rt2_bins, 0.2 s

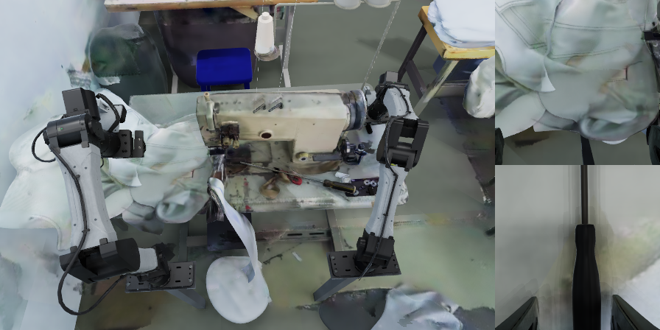R 526 -453 21, 26 1 -97, 3 -100 0, 48. L 274 351 307, 46 -2 -89, -2 -100 1, 98. Camera -191 34 963, 51 -1 -86, -6 -100 -2

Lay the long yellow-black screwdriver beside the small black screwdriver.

0 124 127 140 129 132 129 126 128 128 128 128 128 128 0
